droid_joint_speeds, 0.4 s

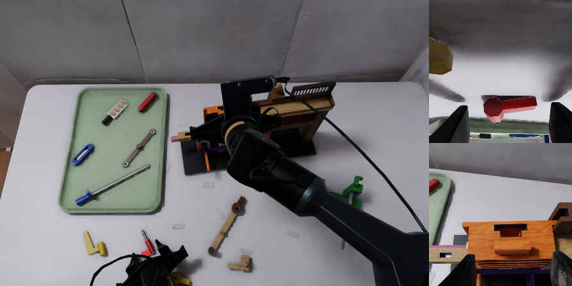R joints 48 103 -90 -40 51 58, 397 -22 267, 70 10 -71, 15 -99 0, 51. L joints -81 116 -29 64 50 8, 168 170 16, 62 34 -70, -48 88 -1, 55. Camera 67 12 864, 41 -1 -91, -1 -100 0

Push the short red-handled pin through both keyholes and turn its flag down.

[0.00, 0.00, 0.00, 0.00, 0.00, 0.00, 0.50, 0.01, 0.00, 0.00, 0.01, 0.00, 0.01, 0.88]
